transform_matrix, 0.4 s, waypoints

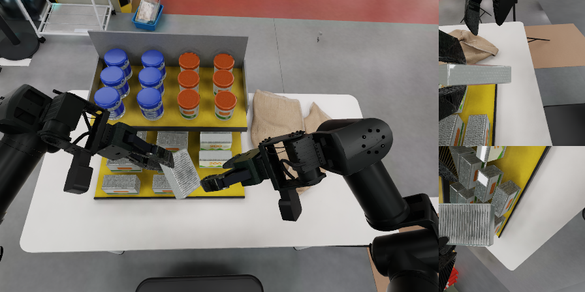R 372 -13 254, 12 70 -70, -63 60 49, 93. L 396 83 255, -10 -70 -71, 6 71 -70, 26. Camera 149 -2 866, 44 -6 -89, -2 -100 6
right matrix: -0.766 -0.632 0.119 0.372 -0.385 0.598 0.703 -0.013 -0.515 0.493 -0.701 0.254; gripper: 0.093
left matrix: -0.993 0.062 -0.096 0.396 0.112 0.709 -0.696 0.083 0.025 -0.703 -0.711 0.255; gripper: 0.026

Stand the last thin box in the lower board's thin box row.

right matrix: -0.765 -0.632 0.123 0.363 -0.383 0.599 0.703 -0.076 -0.518 0.491 -0.700 0.246
left matrix: -0.989 -0.108 -0.099 0.399 -0.008 0.717 -0.697 0.072 0.146 -0.689 -0.710 0.242; gripper: 0.000
